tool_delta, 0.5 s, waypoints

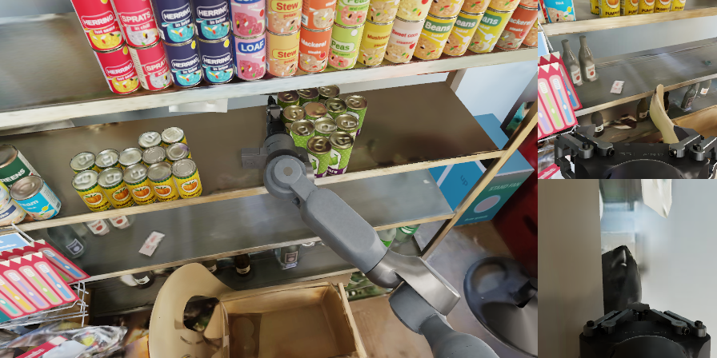R 4 600 745, -10 7 99, -1 -100 7, 0. L -389 684 109, 18 60 78, 98 -2 -21, 103. Camera 643, 0 79 62, 100 0 0

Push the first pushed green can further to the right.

R425497498500490500500
